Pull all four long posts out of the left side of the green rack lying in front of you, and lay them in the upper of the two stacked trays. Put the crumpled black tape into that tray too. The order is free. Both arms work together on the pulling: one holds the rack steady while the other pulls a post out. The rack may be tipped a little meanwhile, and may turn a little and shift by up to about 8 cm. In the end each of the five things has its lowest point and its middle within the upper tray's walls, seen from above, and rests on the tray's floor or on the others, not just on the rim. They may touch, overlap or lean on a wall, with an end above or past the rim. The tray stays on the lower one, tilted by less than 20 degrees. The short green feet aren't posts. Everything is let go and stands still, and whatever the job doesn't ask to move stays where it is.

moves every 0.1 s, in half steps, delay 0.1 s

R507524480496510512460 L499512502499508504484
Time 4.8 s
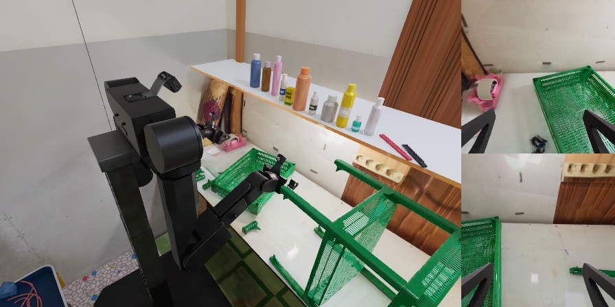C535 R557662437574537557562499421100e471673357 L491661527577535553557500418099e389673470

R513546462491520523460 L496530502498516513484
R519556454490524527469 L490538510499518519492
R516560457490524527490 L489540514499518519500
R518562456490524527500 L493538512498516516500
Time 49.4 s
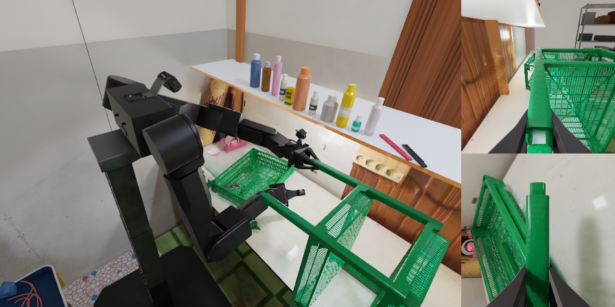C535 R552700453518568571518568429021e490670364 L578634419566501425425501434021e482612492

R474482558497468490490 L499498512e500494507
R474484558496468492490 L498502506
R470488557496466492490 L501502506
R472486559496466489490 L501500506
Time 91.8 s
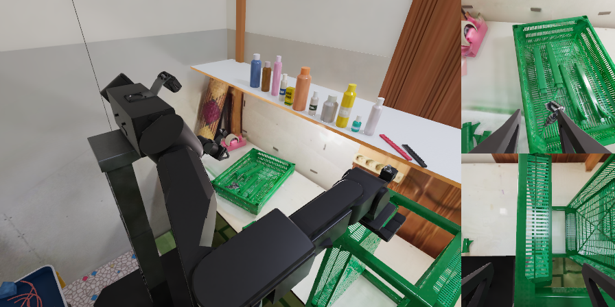C535 R582622350541586531560500420099e497585291 L493675497556567549566499425041e420647520

hold
hold
hold
hold
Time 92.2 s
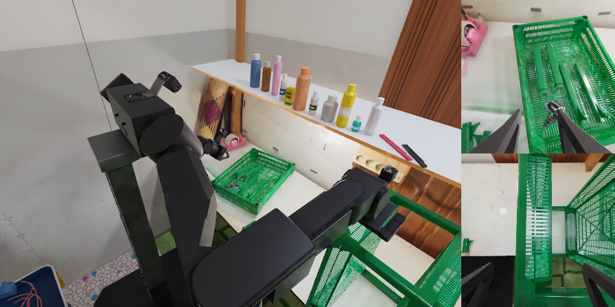C535 R582622350541586531560500420099e497585291 L493675497556567549566499425041e420647520

hold
hold
hold
hold
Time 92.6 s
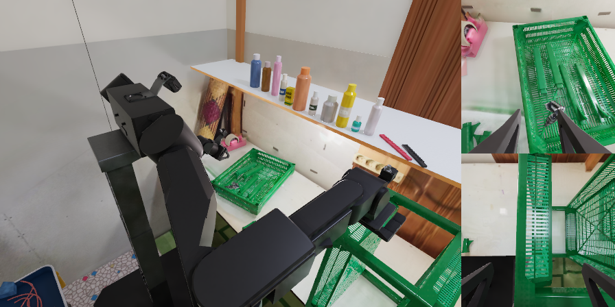C535 R582622350541586531560500420099e497585291 L493675497556567549566499425041e420647520

done
